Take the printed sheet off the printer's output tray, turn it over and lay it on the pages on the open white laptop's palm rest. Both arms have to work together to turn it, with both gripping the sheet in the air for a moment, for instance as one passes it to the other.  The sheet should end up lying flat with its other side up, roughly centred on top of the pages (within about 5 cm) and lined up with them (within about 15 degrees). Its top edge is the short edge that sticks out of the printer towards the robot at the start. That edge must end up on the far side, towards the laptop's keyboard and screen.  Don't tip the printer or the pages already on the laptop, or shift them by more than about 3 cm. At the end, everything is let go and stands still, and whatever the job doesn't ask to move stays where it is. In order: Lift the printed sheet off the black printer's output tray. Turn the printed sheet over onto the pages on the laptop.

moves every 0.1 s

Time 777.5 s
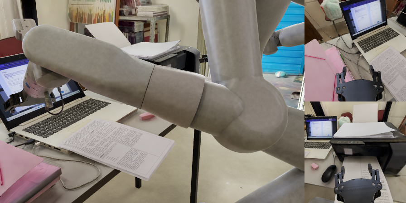C522 R551570553409530529531501595071e654519473 L425567412453558567583502556071e532549360

R508503498506498499500
R516507495511496497500
R528513492517494494500
R535516490522493493500
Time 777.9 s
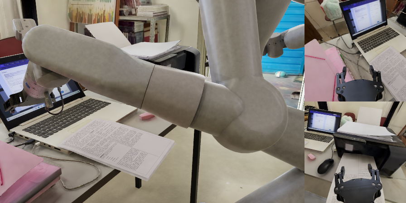C522 R558573551408529528522479595071e654517470 L425567412453558567583502556071e532549360

R540519489524493493500
R541519489525492493500
R542518490525492493500e495499489
R541517491526493493500e492505489
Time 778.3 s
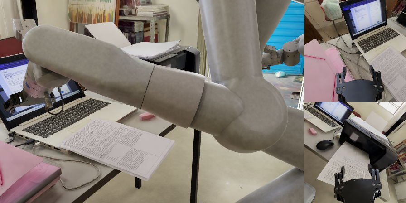C522 R574580545408528526506443582071e652517465 L425567412453558567583502556071e532549360

R539517490525493493500
R538516491524493494500
R530512495519495496500
R522508498514497498500
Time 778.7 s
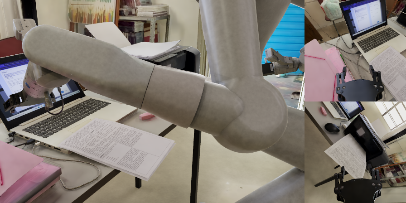C522 R587585542408527527494421561071e648521461 L425567412453558567583502556071e532549360

R512505494507496498500e518481517
R507503496502498499500e510489509
R503502498
hold
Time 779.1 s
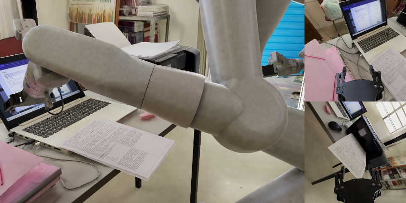C522 R589586541407527526492418557071e651517464 L425567412453558567583502556071e532549360

hold
hold
R500507501506500499500
R499514503511500499500
R497519508519501501500e482530497
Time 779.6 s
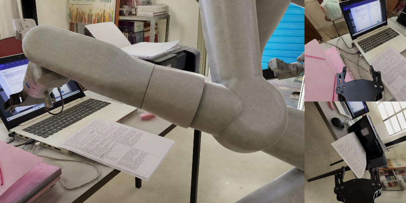C522 R589590541408526528489413547071e648522464 L425567412453558567583502556071e532549360

R497525509524501500500e488526507
R494530510528500500500
R491531508528499500500
R485520509519499501485e500516523
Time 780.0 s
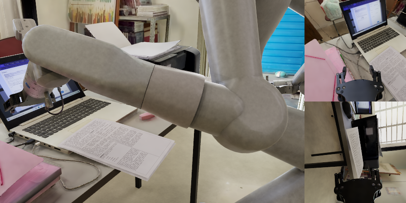C522 R587601544408516536488401512069e645531468 L425567412453558567583502556071e532549360

R481510508509500503485e502510519
R479503506505499503476
R478501506503499503484
R481500506502500502483
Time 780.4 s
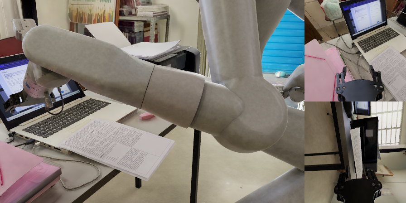C522 R580603547407510536491400505043e645535473 L425567412453558567583502556071e532549360

R485500505502500501491e502502509
R489499503502500502489e505499510
R491499501501499501493
R495500502501500500466
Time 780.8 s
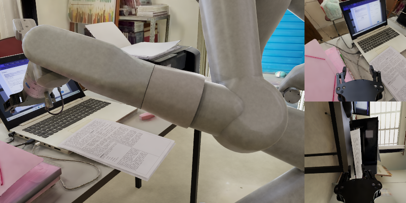C522 R576603548407508537493400503031e645535475 L425567412453558567583502556071e532549360

R496500502501500500469
R498500501500500500481e503498505
R499500500500500500492e504498505
R500500499500499500492
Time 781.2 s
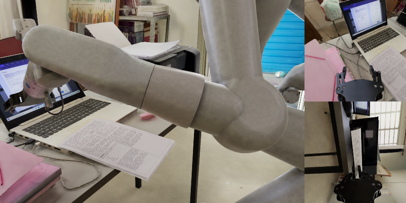C522 R575603548407507537493400503009e646535476 L425567412453558567583502556071e532549360

R500499500500500500492
hold
hold
hold
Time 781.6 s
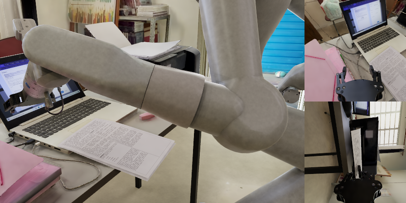C522 R575603548407508537493400503009e646535476 L425567412453558567583502556071e532549360

hold
hold
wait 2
R509497496
R519495493499499499492
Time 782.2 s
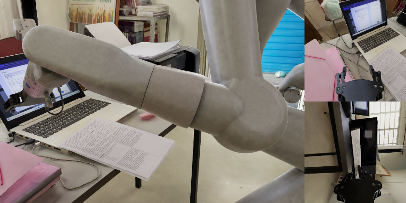C522 R577602547407507537493400503009e647533476 L425567412453558567583502556071e532548359

R533492488499499497492 L501499501
R543488485499500496492 L502499502500502500500e501491489
R547484480496499495492e523460499 L511496509500508500500e499485482
R547481478494497496492e523456503 L519495513499513499500
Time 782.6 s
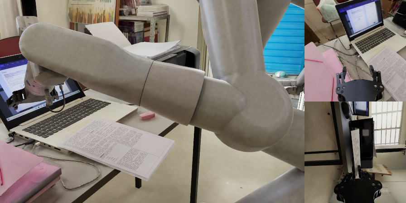C522 R591597542408511536490401505009e653523474 L427566414456557569585502552071e532546356

R525471475488489498492 L526491520499518499500
R503463476482484501492 L529487524500521500500
R487457480481481504492 L529488524500520500500e488473476
R481460481480481504492 L527489522499519500500e486469475
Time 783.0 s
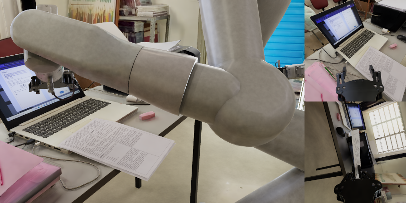C522 R594583533402515515489404525009e661507480 L438560423476556579596501528071e528539350

R472464482479482502492 L527493519498518499500
R467468483478483500492 L526492519499517499500
R461471484477484498492 L524491519500516500500e482475486
R457474484477484497492e502471560 L522489519500516500500e479470485
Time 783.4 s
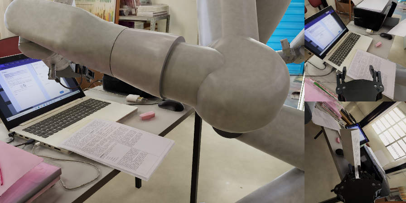C522 R578569527402513486481419555009e664497494 L450556432499557582600501500071e520529343

R456476482477484497492e499478561 L523494516498516499500
R457481479476483495492 L523492517499516500500
R455479482477483494492 L521490518500516500500e477474494
R451477483477481492492 L521490518500515500500e474467493
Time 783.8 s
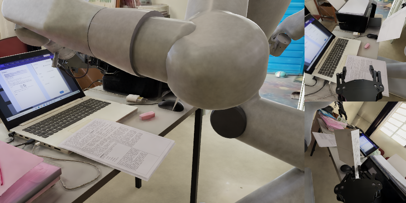C522 R562562522407512465465440572009e661493515 L459552439518557580598501478071e511520341

R448478483477479489492e478501563 L520494514499514500500
R446478482476477487492e467501572 L521494515499514500500
R445478482477476486492e455500579 L520492516500514500500e472465501
R446480482479475486492e443500579 L519491515500514500500e470456503
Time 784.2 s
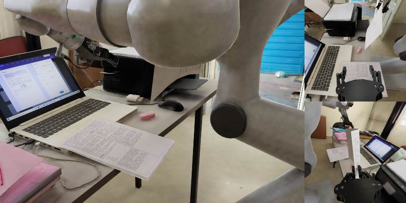C522 R545556519418512443443468576009e653493536 L466548445531556576592501461071e502509340

R452484483483477487492 L519495512498514500500
R457488489486481488492 L517495512498513500500
R466491492490485491492 L513495510499510500500
R475494494493488494492 L509498506498507500500
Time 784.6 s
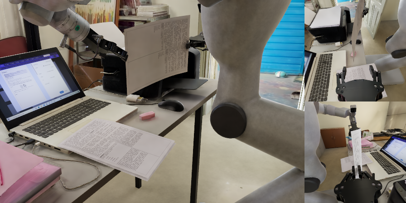C522 R528550514438508422421496562009e628491559 L474545450545557569584501445071e491488344

R487497497497494497492 L505500502499504500500
R495500499e486494506 L502502500
Re494495503
R497497502
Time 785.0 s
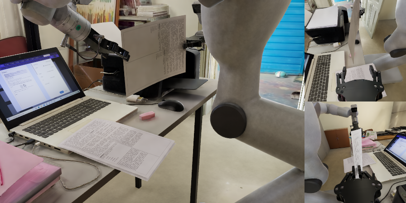C522 R526550512443507418418501557009e621489563 L475546451547557567582500443071e488483346

R497497502
hold
hold
hold
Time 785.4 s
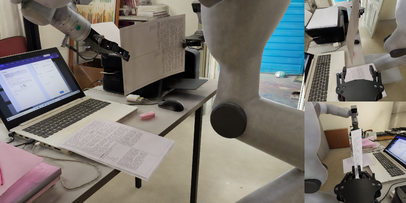C522 R525549513443507418418500557009e620489563 L475546451547557567582500443071e488483346

hold
hold
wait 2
L500503509500498499493
L501507518501496499493
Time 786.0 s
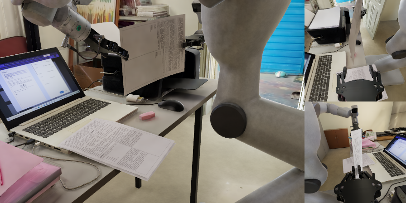C522 R525549513443507418418500558009e620489563 L474546454545556569584501445067e486481348

L505514526501495499482
L508517532502495498485
L510517525500498498478
L512515516499500498485
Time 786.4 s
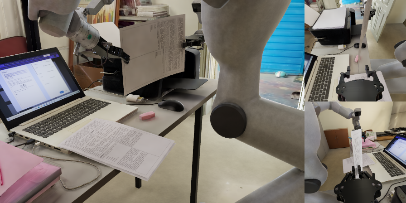C522 R525549513443507418418500558009e620489563 L476552465541554573587501450043e480475356

L510510511500501499483e492505507
L508508508500501499490e495508503
L505505505500500500489
L504505503499500500494
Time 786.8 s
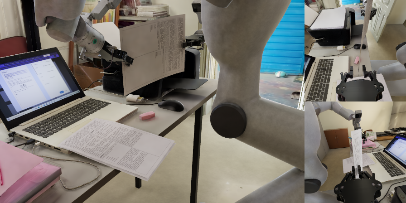C522 R525549513443507418418500558009e620489563 L478554468542554573587500450027e477477359

L504503503499500500472
L503502502500500500474
L502501500500501500486e501507497
L501500500500501500492e501507497
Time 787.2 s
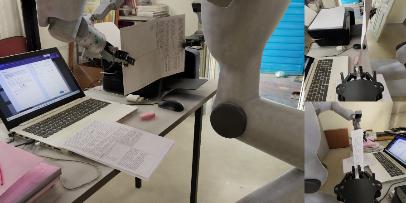C522 R525549513443507418418500558009e620489563 L479555469542554573586500450009e477477359

L500500500500500499492
L500501499500500500492
hold
hold
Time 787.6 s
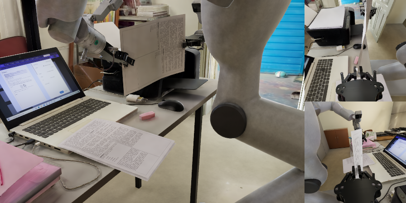C522 R525549513443507418418500558009e620489563 L479555469542554573586500450009e477478359

hold
hold
hold
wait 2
R501500500500500500514
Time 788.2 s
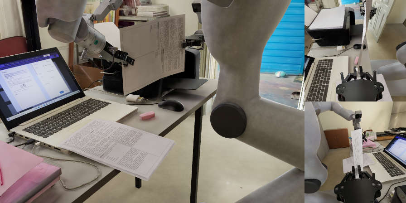C522 R525549513443507418418500558009e620489563 L479555469542554573586500450009e477478359

hold
R501500501499500500512 L500500499
R502500502e495495502 L499500498
R505501506500500500516e498495501 L498499496500499499492
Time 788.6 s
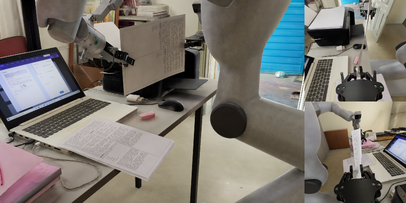C522 R526549514442506418418501558024e620489563 L479555468543554573586500450009e477479358

R505499509501500500516 L496499494e506509492
R509497515501501501525 L496500490500495495492e510513486
R514498519500503500517 L496501486501492490492
R513498519500506500518 L502503485501486483492
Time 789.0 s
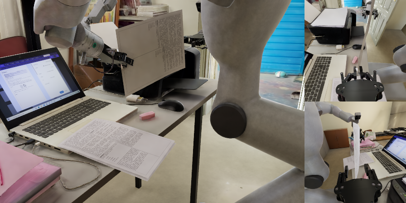C522 R530549519441507420419500559052e627490560 L478555464542549576590491457009e482484352

R512498516500507500510 L506506485500482479492
R511497512500507501513 L511507486501481476492
R510497510500507501508 L511506488501481476492
R508497508500505501509 L511507487501481476492
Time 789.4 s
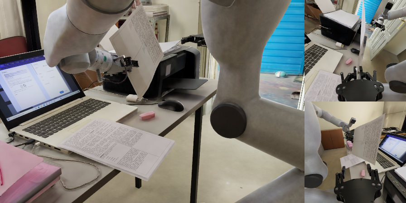C522 R534548523435507424424500565065e638496552 L481557459535538585591464478009e492491344

R506498507499504500505 L511506487502481476492
R504499503 L510507487502480476492
R503500501 L510506488502480477492
L510505487505481477492
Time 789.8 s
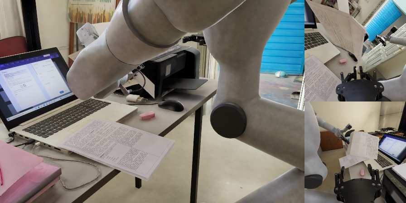C522 R536548525432507427427501568070e641497549 L486560453519524595574433503009e511501335

L509505486508481478492
L508506485510480479492
L508505485511479480492
L507505485512479480492e549514500
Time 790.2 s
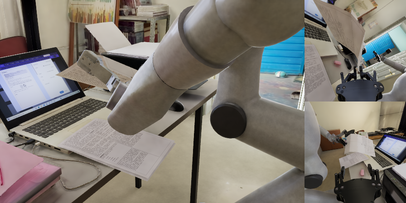C522 R536548525432507427427501568070e641497549 L489561447495507600549413509009e527505333

L507505485512480480492e550515503
L505505485512479481492
L505505485512479481492
L510513483510480479492
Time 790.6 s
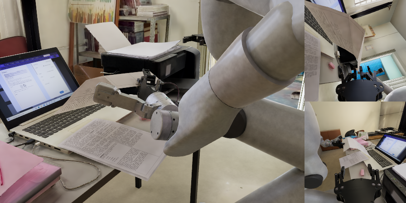C522 R536548525432507427427501568070e641497549 L491563441467496594521402503009e545509335

L513520483508482478492
L519536484501488479492
L524549486496495480492e518502506
L524555488494498484492e512509507
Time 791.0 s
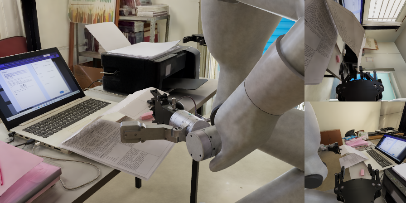C522 R536548525432507427427501568070e641497549 L499578435454507589492400504009e555510338

L521555489494499487492
L517552493496500490492
L513550494497500493492
L508540497498499496492
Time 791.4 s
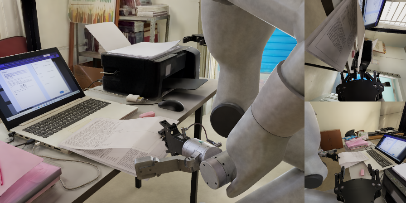C522 R536548525432507427427501568070e641497549 L506597432456518588479403510009e556517341

L504531499
L502525500
L502524499500500499492
L501514500
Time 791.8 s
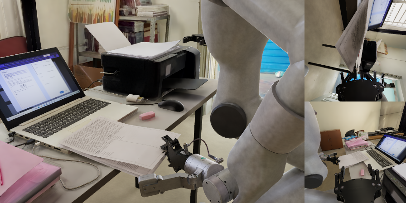C522 R536548525432507427427501568070e641497549 L507608431455520587477403510009e557524344

L499505500e504505504
L499501501
hold
hold
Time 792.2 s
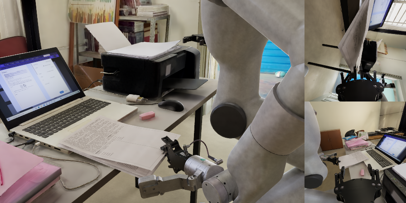C522 R536548525432507427427501568070e641497549 L507609432456520587477403510009e558525345

hold
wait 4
L500498500500500500514
L500497500500500500513
L501496499500500500512
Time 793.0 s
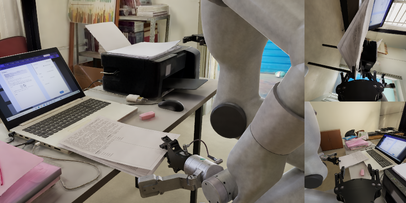C522 R536548525432507427427501568070e641497549 L507609432456520587477403510020e558525345

L503497497
L512498491500500500505
L520498486
L528498482499500499526
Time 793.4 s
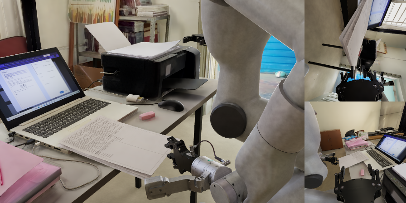C522 R536548525432507427427501568070e641497549 L512607428455519587478403510029e559522344

L530495481499500499524
L526493483500500499537
L521492486500500499525
L512495493499500500515
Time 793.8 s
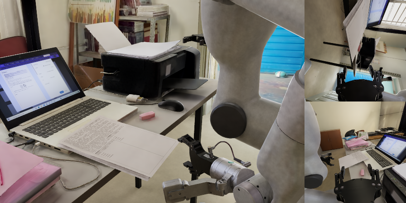C522 R536548525432507427427501568070e641497549 L521605422455520587477403510068e561517343

L505498497
hold
hold
hold
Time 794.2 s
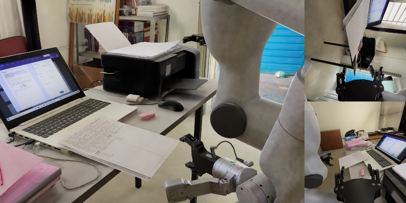C522 R536548525432507427427501568070e641497549 L522604422455520587477403511070e562516343

hold
hold
hold
hold
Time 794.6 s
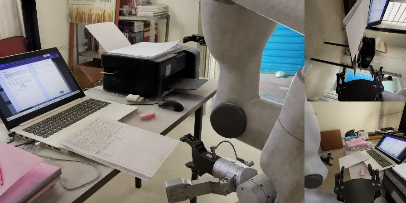C522 R536548525432507427427501568070e641497549 L522604422455520587477403511070e562516343

hold
hold
hold
hold
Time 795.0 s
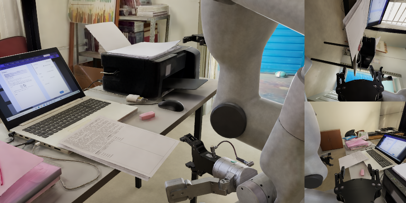C522 R536548525432507427427501568070e641497549 L522604422455520587477403511070e562516343

done
